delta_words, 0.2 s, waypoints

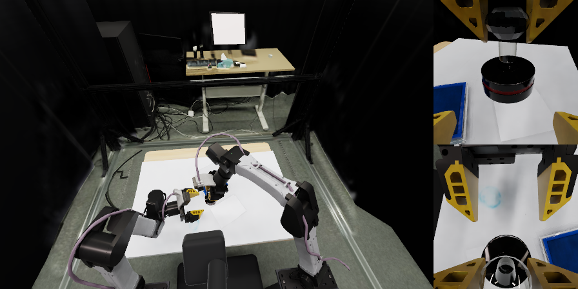R -40 689 351, -46 87 -17, -30 2 95, 31. L -89 745 337, 94 14 30, 31 -2 -95, 75. Camera 865, -1 74 67, 100 2 0

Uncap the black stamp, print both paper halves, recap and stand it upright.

R up 2 away 1 tipaway 1 close 31 L right 0 close 1
